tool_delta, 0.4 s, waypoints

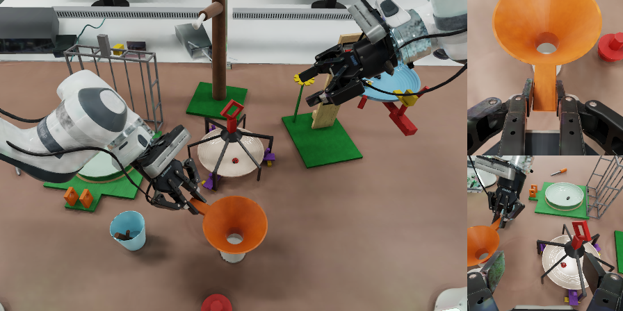R 161 389 516, -82 58 -3, -4 0 100, 78. L -67 592 354, 64 70 -32, -45 0 -89, 24. Camera 728, 2 76 65, 100 -3 0

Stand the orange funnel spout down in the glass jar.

R500500500500500500499 L499502501500499500525
